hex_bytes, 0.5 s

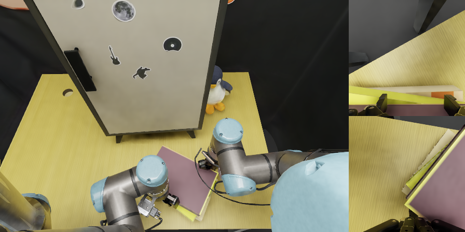R 143 814 274, 0 100 0, -99 0 -17, 0. L -59 827 169, 0 100 -1, -87 0 49, 87. Camera 918, -1 84 53, 100 1 0

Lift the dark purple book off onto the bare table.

92980E7FF800800800FFB7A78C6802800804A2C000
